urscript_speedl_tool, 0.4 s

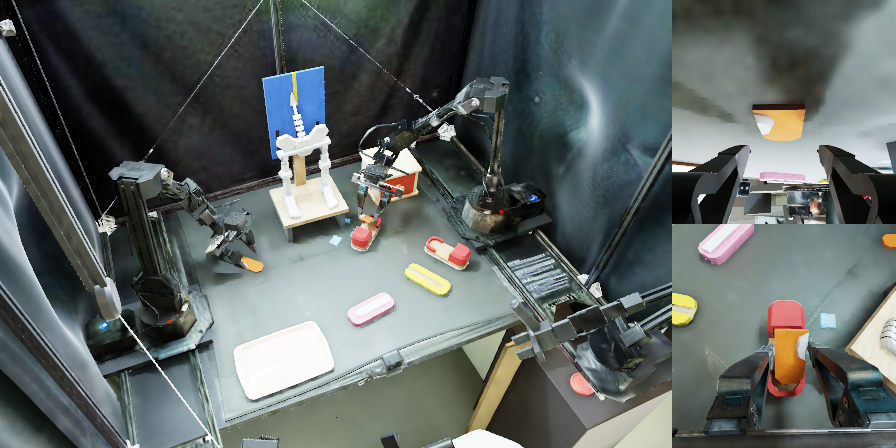R 88 1076 1042, -33 67 -66, -91 -3 42, 35. L -250 1124 925, 63 72 -29, 42 0 91, 54. Camera 1153, 0 73 68, 100 0 0

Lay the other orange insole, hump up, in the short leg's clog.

speedl(in_tool([-0.014, -0.002, 0.011, 0.00, -0.01, -0.01]), a=5) # right
rq_move(165) # right
speedl(in_tool([0.000, 0.000, 0.000, 0.00, 0.00, 0.00]), a=5) # left
rq_move(32) # left
